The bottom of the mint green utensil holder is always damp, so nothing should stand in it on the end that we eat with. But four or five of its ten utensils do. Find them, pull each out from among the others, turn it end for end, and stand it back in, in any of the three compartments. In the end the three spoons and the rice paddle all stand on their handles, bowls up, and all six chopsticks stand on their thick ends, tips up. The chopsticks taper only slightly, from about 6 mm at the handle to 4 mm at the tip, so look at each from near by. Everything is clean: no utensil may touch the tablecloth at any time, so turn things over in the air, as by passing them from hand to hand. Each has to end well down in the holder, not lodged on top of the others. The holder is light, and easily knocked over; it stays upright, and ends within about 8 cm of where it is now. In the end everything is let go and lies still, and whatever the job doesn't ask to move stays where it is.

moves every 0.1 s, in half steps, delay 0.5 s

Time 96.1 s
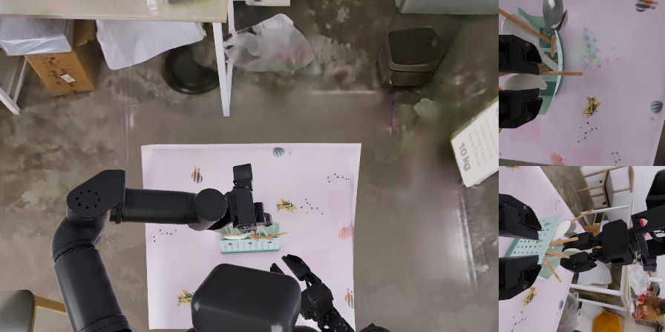C564 R514790317446534577582500557023e593738200 L500801347514598516598484510019e412706318

L502514500
L504514498
L502510498
hold
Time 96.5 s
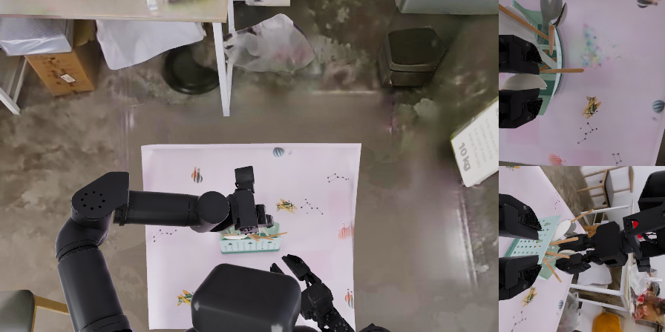C564 R514790317446534577582500557023e593738200 L501804347514598516598484510019e413709318

L500500500500502500514
L500500500500502500512
L500500500500500500510
L500500500500500500505
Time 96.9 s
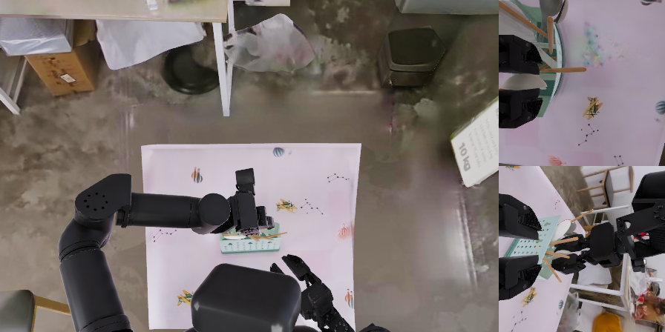C564 R514790317446534577582500557023e593738200 L501807346514598516598484510019e414711318

hold
hold
hold
hold
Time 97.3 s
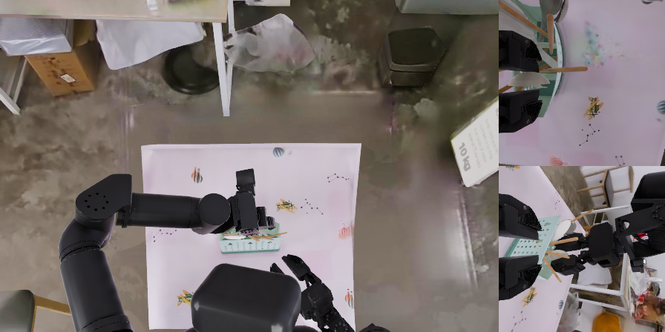C564 R514790317446534577582500557023e593738200 L501807346515598516598484510029e414711318

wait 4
L494472502
L488444505
L484420511
L482414511
L480404509504500500500
L478394507508502500500e459470482
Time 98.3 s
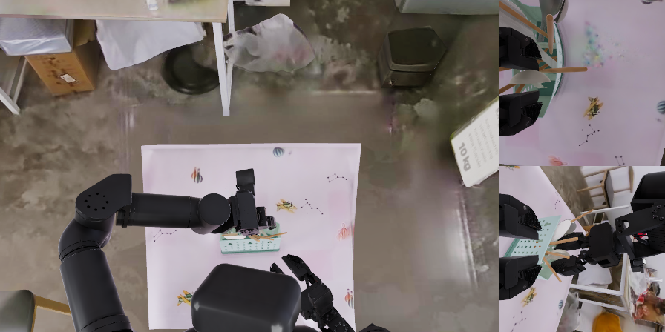C564 R514790317446534577582500557023e593738200 L501806346514598515598484509030e413709318

L484420495520510497500e455486478
L489454482530516495500
L491482466530520497489
L493492468532520499489
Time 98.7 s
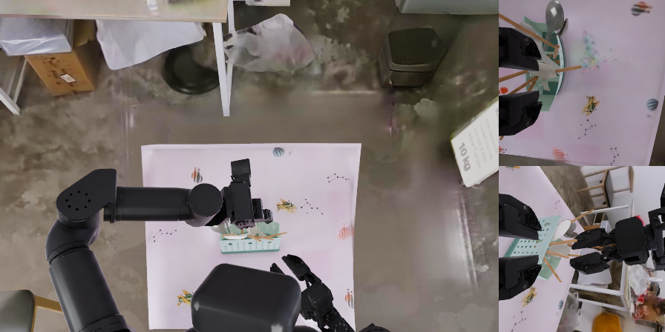C564 R514790317446534577582500557023e593738200 L497789347514598516598484509030e407703316

L493496468532520499491
L492498466530518497500
L491500466530518497500
L490502462530518499500
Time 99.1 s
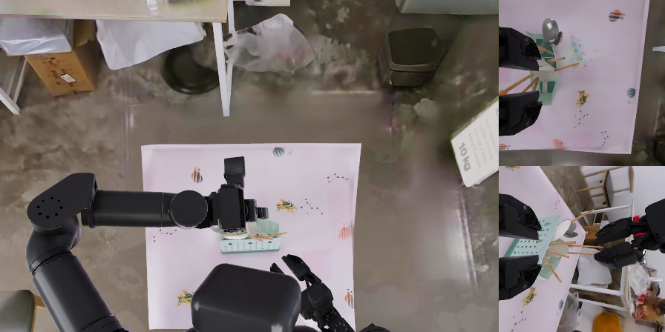C564 R514790317446534577582500557023e593738200 L495777344519593532598482496029e399700312

L490502462530518499500
L492504464530520497500
L490504464530518499500
L490504462528518499500
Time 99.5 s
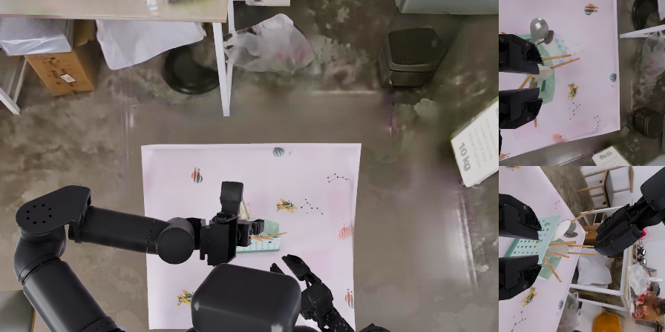C564 R514790317446534577582500557023e593738200 L494775339527582550596483477020e393702308

L490504462528518497500
L488504464530518497500
L490506462530518499500
L490504462528518499500
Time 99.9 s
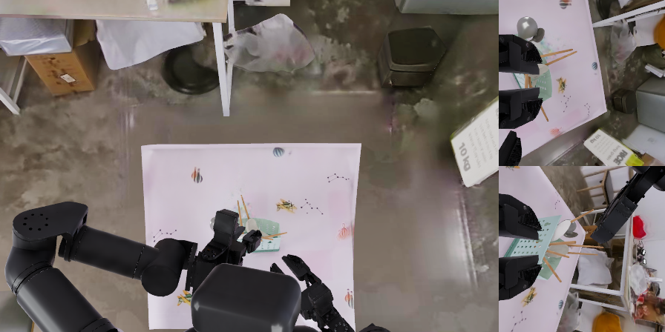C564 R514790317446534577582500557023e593738200 L493774333536567565591489460020e387707302

L490504462528518499500
L489504466530518499500
L491510468530518499500
L489512474530516499500
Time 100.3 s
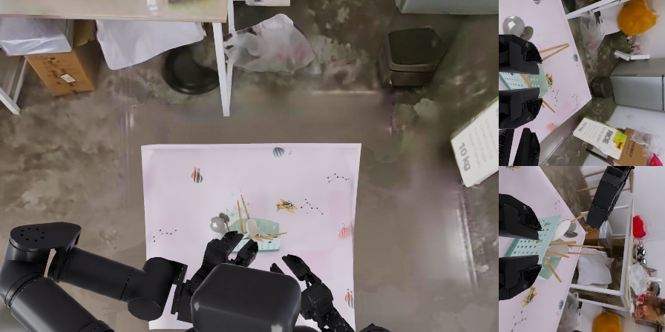C564 R514790317446534577582500557023e593738200 L492773327548550573584498446020e382712295

L491518480530518499500
L493524486530518499500
L494538502530518499500
L499548512530518499500
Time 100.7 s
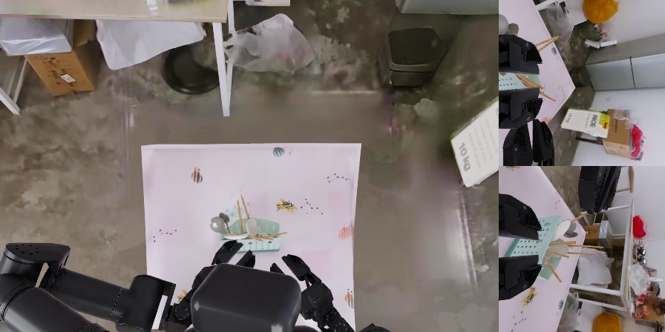C564 R514790317446534577582500557023e593738200 L491772320559531574576511435020e377715287

L499534512518510499500
L501528512510506500500
L503524516510506498500
L499526518510506500500
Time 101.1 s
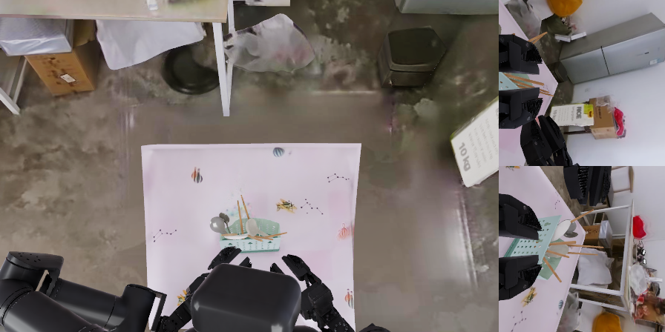C564 R514790317446534577582500557023e593738200 L490776318569513571567525430020e377719286

L501520512508504500500
L500518510506502500500
L500514508506502498500
L500512508506502498500
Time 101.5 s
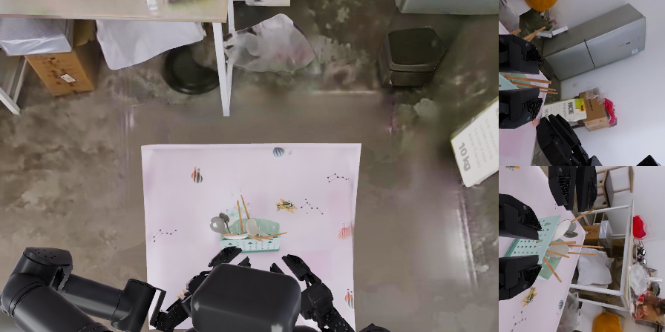C564 R514790317446534577582500557023e593738200 L490782321574505567562533429020e381723289

L500512508504504500500
L500512508504504500500
L500510506
L502504502
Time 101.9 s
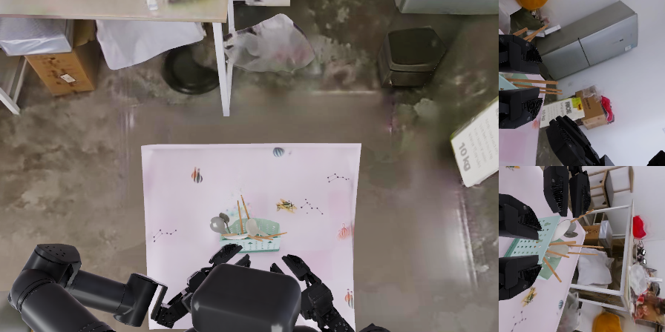C564 R514790317446534577582500557023e593738200 L490786323576501565560536429020e384726291

hold
hold
hold
L519500513502498502500
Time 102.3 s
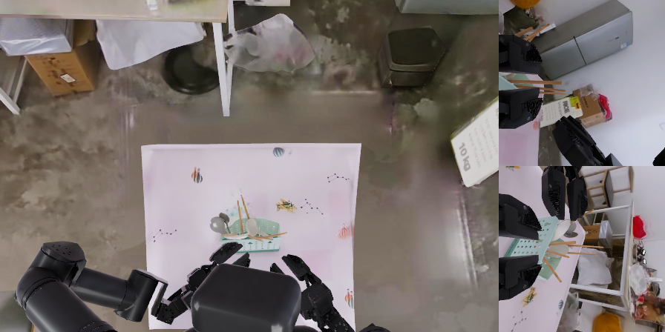C564 R514790317446534577582500557023e593738200 L491788325578499563558538428020e386728292

L535500524502498506500
L539496526500500506500
L529494521500500506500
L523496519
L519496515
L515498513
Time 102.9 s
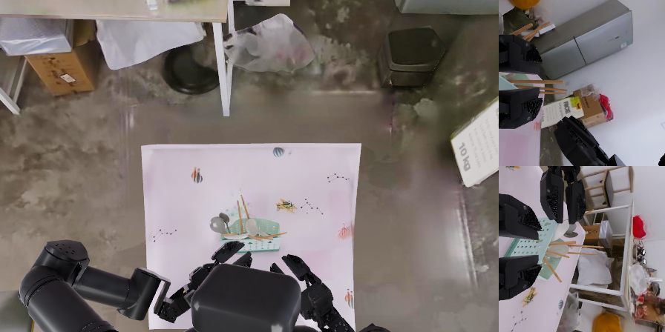C564 R514790317446534577582500557023e593738200 L494789327577501564558540429020e388728294

L513500513
L513500511
L511500512
L511500512
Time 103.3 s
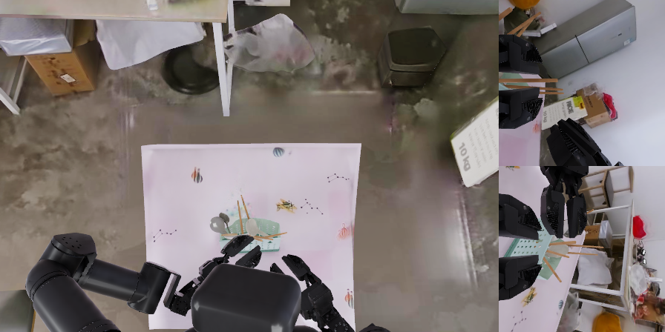C564 R514790317446534577582500557023e593738200 L499788330577503564557541429020e390728297

L508500508
L504500504500500500480
L500502502500500500480
L498502502500500500487
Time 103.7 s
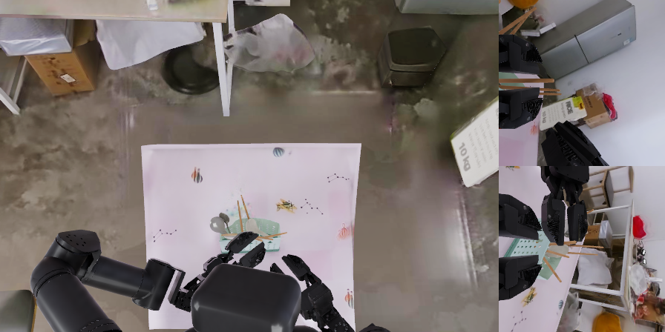C564 R514790317446534577582500557023e593738200 L502788333577503564557542429020e392728298

hold
hold
hold
hold
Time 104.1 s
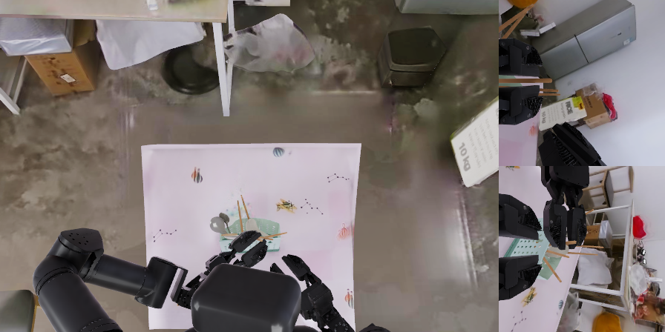C564 R514790317446534577582500557023e593738200 L503788334577503564557542429005e393729299

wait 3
R502494504496504510500 L506472490
R502488506493508520500 L513446479
R504488508493506518500 L515438479
R506490508493506518500 L515438479
R506486510493508522500 L515434477
R504488508493508518500 L515438479
